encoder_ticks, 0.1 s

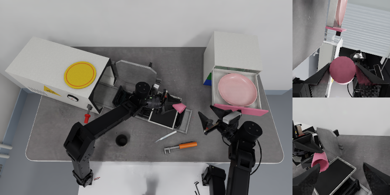R joints -19 38 40 -21 -52 -1, 261 -249 285, 80 54 -24, 49 -84 -24, 68. L joints -39 108 78 16 51 -88, 307 -135 238, -5 -99 -16, 19 -17 97, 39. Camera -3 3 982, 42 0 -91, 0 -100 0
1826,2481,2505,1810,1456,2032,68,1600,3280,2930,2231,2631,1047,39

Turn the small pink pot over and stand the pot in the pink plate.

1826,2390,2341,2085,1397,2204,74,1588,3312,2914,2400,2636,863,32
